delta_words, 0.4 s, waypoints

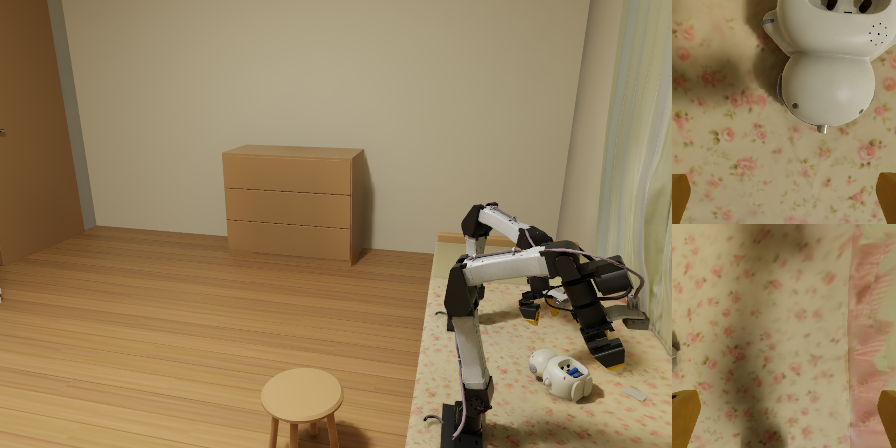R 600 588 931, 47 88 -11, -24 0 -97, 94. L 651 727 1351, 19 96 -22, -83 3 -55, 94. Camera 900, 0 30 95, 100 0 0

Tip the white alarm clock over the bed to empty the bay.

L left 10 down 11 near 46 tipnear 1 cw 5
